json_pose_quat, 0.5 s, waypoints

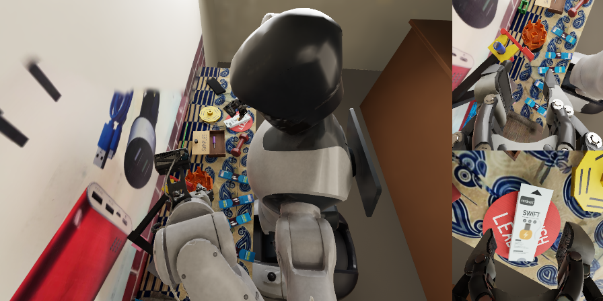R 199 -542 96, 32 7 -95, 71 -67 19, 80. L 278 153 546, 26 -66 -71, -93 -37 0, 36. Camera 168 380 1055, 5 -57 -82, -100 -9 0
{"right": {"position": [0.199, -0.542, 0.096], "rotation": [0.034, 0.900, 0.403, 0.161], "gripper": 0.080}, "left": {"position": [0.278, 0.153, 0.546], "rotation": [0.215, 0.764, -0.520, 0.316], "gripper": 0.036}}

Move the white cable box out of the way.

{"right": {"position": [0.171, -0.585, 0.073], "rotation": [-0.027, 0.951, 0.297, 0.082]}}
